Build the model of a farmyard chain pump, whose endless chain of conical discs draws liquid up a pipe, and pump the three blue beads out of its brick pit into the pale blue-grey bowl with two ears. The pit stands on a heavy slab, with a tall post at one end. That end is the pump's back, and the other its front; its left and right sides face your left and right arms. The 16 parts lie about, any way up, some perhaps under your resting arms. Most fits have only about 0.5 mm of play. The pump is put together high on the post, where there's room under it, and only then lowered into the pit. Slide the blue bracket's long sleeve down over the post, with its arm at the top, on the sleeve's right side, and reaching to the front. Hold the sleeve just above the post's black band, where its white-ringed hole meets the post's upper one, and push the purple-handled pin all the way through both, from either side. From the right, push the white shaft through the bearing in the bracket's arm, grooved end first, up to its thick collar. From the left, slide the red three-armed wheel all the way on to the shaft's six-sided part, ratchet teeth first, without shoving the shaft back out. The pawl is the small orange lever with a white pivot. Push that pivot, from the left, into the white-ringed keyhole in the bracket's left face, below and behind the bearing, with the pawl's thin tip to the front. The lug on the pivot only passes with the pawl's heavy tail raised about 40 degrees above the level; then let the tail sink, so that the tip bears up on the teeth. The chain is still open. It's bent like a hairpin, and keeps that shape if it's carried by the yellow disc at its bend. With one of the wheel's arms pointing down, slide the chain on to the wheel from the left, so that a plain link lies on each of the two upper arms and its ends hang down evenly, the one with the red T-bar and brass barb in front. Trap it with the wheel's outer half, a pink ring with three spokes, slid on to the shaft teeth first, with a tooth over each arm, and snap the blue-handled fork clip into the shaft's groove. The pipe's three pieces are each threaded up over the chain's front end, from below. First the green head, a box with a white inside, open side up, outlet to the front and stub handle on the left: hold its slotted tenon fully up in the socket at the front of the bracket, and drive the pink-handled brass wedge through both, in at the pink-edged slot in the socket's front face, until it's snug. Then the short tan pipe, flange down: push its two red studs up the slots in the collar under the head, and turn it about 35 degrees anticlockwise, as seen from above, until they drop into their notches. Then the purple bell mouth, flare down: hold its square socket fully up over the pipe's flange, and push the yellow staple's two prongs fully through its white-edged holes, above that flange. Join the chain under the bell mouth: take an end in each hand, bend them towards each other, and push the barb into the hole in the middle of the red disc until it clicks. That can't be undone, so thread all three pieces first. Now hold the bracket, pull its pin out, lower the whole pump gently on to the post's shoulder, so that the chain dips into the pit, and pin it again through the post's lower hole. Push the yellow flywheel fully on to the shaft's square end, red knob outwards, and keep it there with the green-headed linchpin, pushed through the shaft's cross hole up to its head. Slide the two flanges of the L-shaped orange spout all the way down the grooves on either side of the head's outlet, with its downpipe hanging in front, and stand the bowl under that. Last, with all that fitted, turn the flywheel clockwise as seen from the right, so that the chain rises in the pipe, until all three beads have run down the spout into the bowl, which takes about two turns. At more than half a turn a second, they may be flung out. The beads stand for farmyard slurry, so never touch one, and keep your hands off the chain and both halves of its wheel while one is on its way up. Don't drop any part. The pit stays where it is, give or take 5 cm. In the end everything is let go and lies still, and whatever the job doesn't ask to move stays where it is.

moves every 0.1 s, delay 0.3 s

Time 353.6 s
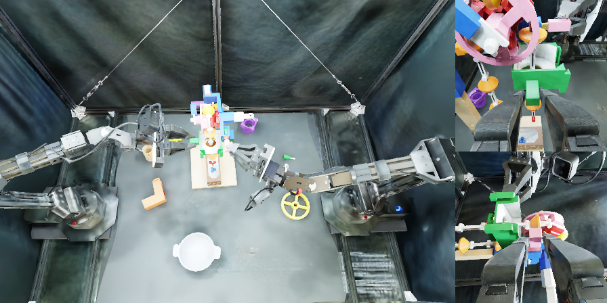C565 R500670335409504542497400505013 L478683341596527508508500400016

L492499500
L485497498
L486498499
L486501501
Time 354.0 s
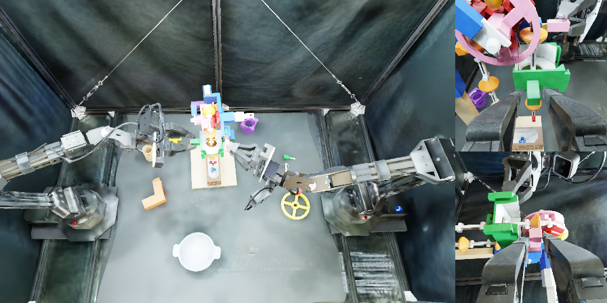C565 R500670335409504542498400505013 L478683341596527508508500400024

L486503501
L485503500
L487503500
L489504500
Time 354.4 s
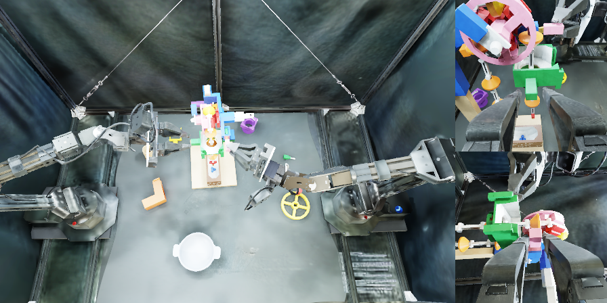C565 R500670335409504542498400505013 L474680340596526508508501400024

L490505500
L490505501
L490505501
L493505501
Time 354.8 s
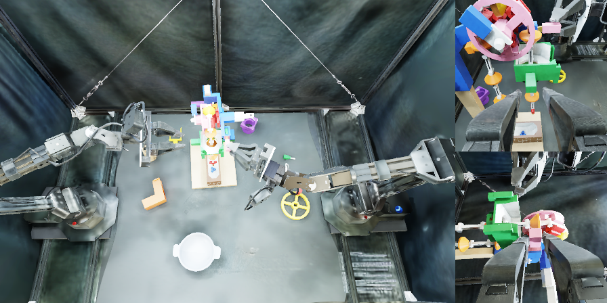C565 R500670335409504542498400505013 L470679340596526508508501400024

L496506501
L498507501
L498507500
L498507500
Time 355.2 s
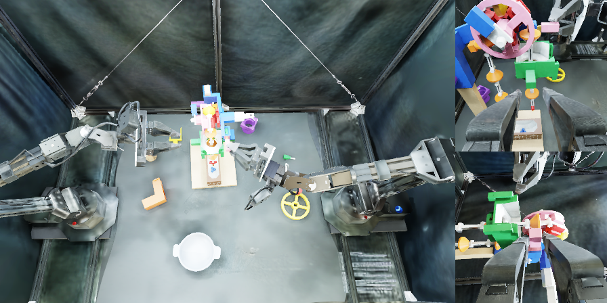C565 R500670335409504542498400505013 L468678339596526508507501400024

L498507501
L499505501
L499504501
L500503500
L500501500
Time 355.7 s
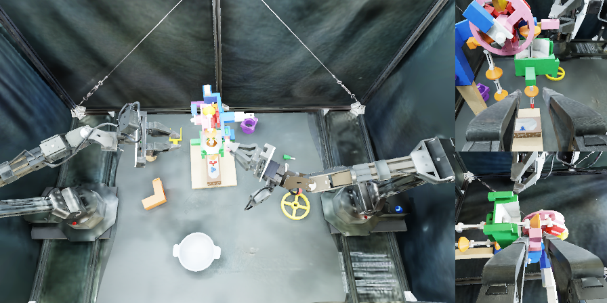C565 R500670335409504542498400505013 L467679339596527508508501400024

hold
hold
R500500502
R500501505
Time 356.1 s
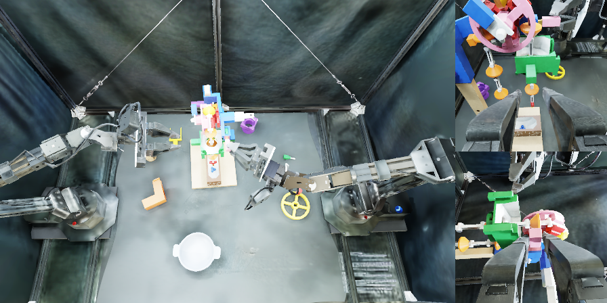C565 R500670335409504542498400505013 L467680339596527508508500400024

R499500506
R499501508
R500500510
R500501512
R500501514
R501501516
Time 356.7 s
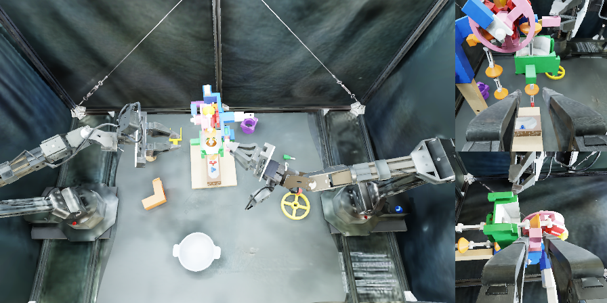C565 R500670335409504541498400505013 L467680339596527508508500400024

R501501517
R500500500500500500500
hold
hold
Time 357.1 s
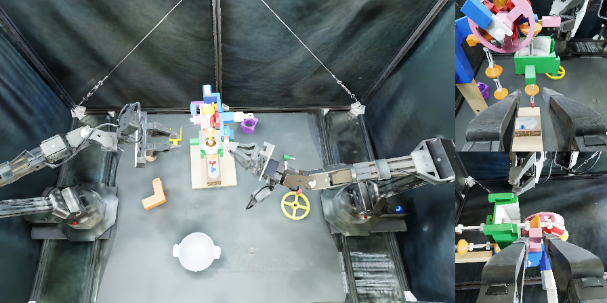C565 R499670335408504539497400505013 L467680339596527508508500400024

hold
R500500501501500500514
R500500501500500500510
R499499498500499500505
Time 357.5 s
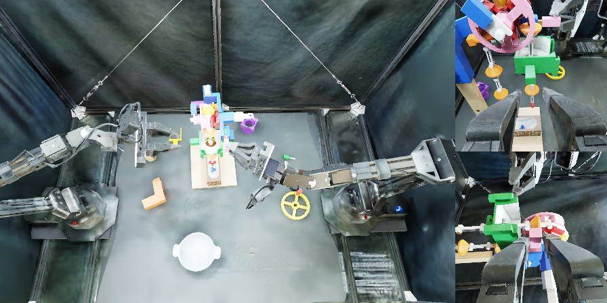C565 R499670335408504539497400505013 L467680339596527508508500400024

R497501487500497500500
R504501483500496500500
R511501483
R511500489
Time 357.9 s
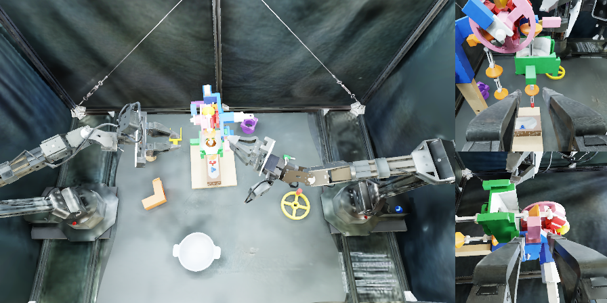C565 R500670340410504543498400505023 L467680339596527508508500400024

R511501491
R511502492
R510501491
R508502492
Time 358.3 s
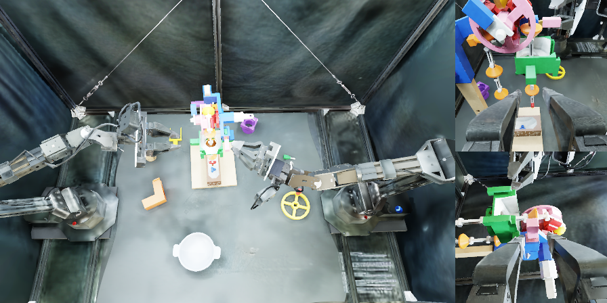C565 R503670336408504540498400506023 L467680339596527508508500400024

R507502492
R507502493
R506503492
R506503493
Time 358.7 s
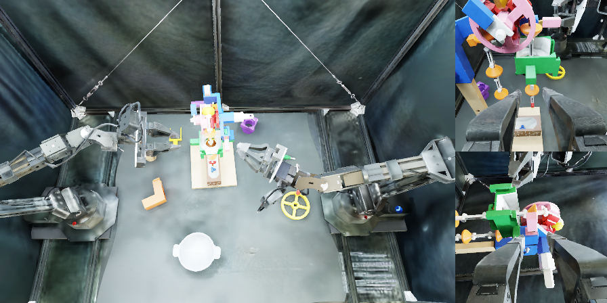C565 R507670334408504540499400506023 L467680339596527508508500400024

R504503494
R501502495
R499502496
R499502496
